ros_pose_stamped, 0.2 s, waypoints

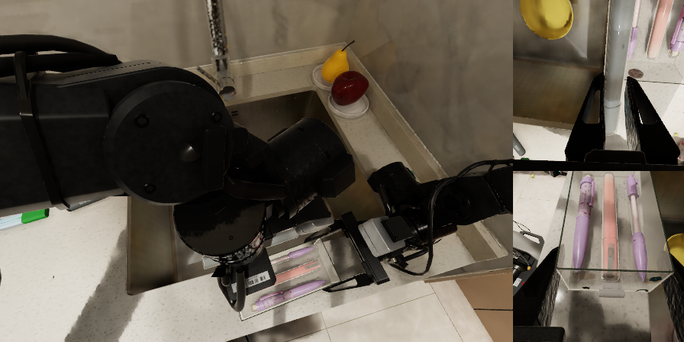R 285 -72 28, -29 89 -35, 95 31 0, 70. L 293 52 102, 7 -2 -100, -94 -32 -6, 14. Camera 228 33 429, 50 0 -87, 0 -100 0
right_pose: {position: {x: 0.2853, y: -0.0723, z: 0.0278}, orientation: {x: -0.480, y: -0.665, z: -0.336, w: 0.463}}
right_gripper: {position: 0.0704}
left_pose: {position: {x: 0.2929, y: 0.0516, z: 0.1018}, orientation: {x: -0.813, y: 0.581, z: -0.036, w: 0.013}}
left_gripper: {position: 0.0138}

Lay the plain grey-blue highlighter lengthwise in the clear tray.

right_pose: {position: {x: 0.2851, y: -0.0723, z: 0.0278}, orientation: {x: -0.480, y: -0.665, z: -0.336, w: 0.463}}
right_gripper: {position: 0.0634}
left_pose: {position: {x: 0.2711, y: 0.0080, z: 0.0722}, orientation: {x: -0.810, y: 0.584, z: -0.044, w: 0.023}}
left_gripper: {position: 0.0073}
